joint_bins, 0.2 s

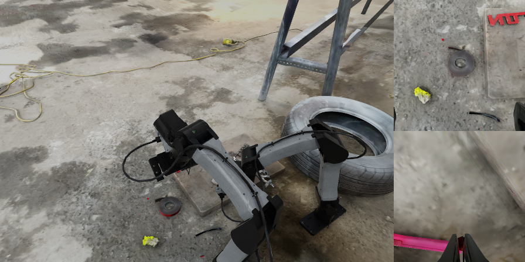R joints 54 103 71 -57 0 3, 189 31 47, 1 1 -100, 78 -62 0, 7. L joints 12 77 101 -84 6 11, 277 268 309, 50 0 -86, -2 -100 -1, 98. Camera -250 505 916, 66 -41 -63, -53 -85 0

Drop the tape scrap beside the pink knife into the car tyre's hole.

128 127 128 128 128 128 7 128 128 128 128 128 128 255
